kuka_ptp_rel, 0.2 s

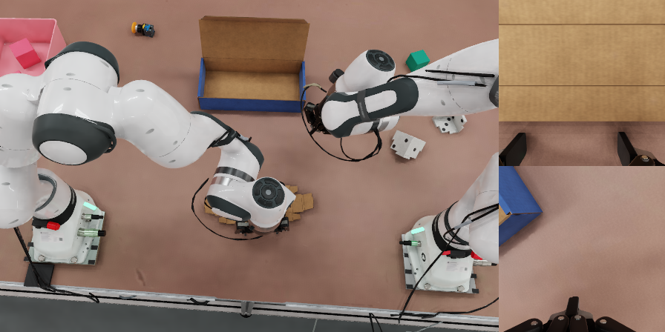R joints 68 1 -16 -153 36 163 48, 284 -162 102, 0 26 -97, -48 -85 -22, 0. L joints -76 32 -15 -124 18 153 -111, -7 -29 0, 2 0 -100, 12 -99 0, 89. Camera -302 3 1166, 39 1 -92, 7 -100 2

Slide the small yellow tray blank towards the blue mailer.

R: GRIP(0.2)
L: PTP_REL {A1 1.53, A2 -0.62, A3 0.17, A4 -0.99, A5 0.52, A6 0.49, A7 1.64}
L: GRIP(88.8)
